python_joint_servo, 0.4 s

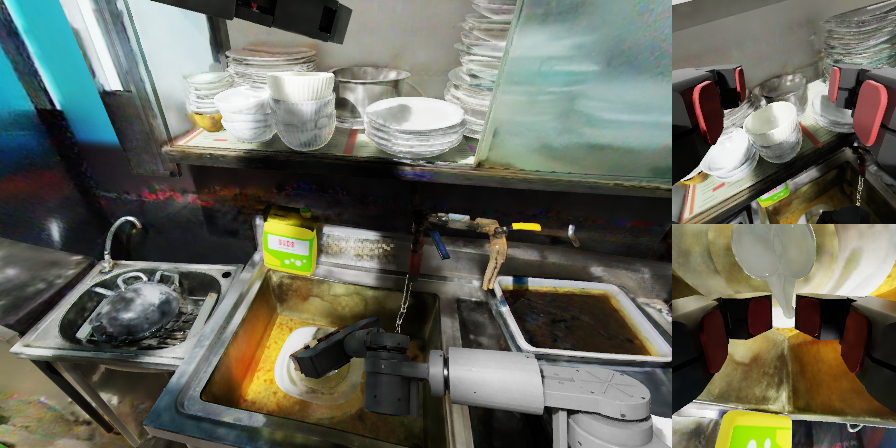R joints 149 -103 -5 58 32 -52 56, 651 66 78, 49 33 -80, -55 84 1, 3. L joints -44 73 -23 -101 -70 78 -53, 618 53 863, 84 -51 -21, -55 -79 -28, 106. Torso joints 570. Base. Head 0 35. Camera 131 0 876, 81 1 -58, 1 -100 0
right.servo_j([2.598, -1.797, -0.089, 1.006, 0.564, -0.904, 0.971])
right.gripper.move(0.003)
left.servo_j([-0.770, 1.268, -0.404, -1.766, -1.224, 1.354, -0.921])
left.gripper.move(0.106)
torso.move(0.570)
base.move(0.000, 0.000, 0.000)
head.move(0.000, 0.618)

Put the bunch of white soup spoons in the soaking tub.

right.servo_j([2.654, -1.751, -0.022, 1.345, 0.499, -1.222, 1.110])
right.gripper.move(0.000)
